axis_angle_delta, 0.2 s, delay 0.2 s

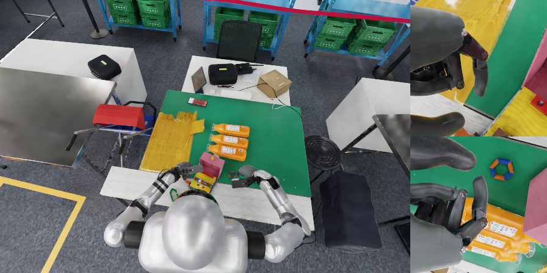R 389 -222 177, 1 32 -95, 74 64 22, 10, tips 22 110 107, 9 122 135, -4 97 79, -24 102 82, -45 98 76. L 426 81 94, -2 -40 -92, -95 29 -11, 24, tips 3 -105 117, -4 -128 141, -11 -95 78, -31 -98 78, -52 -94 71. Camera -85 -23 1341, 54 2 -84, 8 -100 3

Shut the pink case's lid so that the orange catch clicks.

right position: 6.6 9.0 1.5; rotation: -0.43 -0.25 0.87 16.8; gripper: 2.4; thumb: -0.2 -0.4 0.6; index: 0.0 0.3 0.2; ring: 0.0 0.0 0.0
left position: -3.3 2.8 -2.3; rotation: -0.57 0.22 0.79 11.7; gripper: 3.0; thumb: 0.0 0.0 0.0; index: 0.0 0.0 0.0
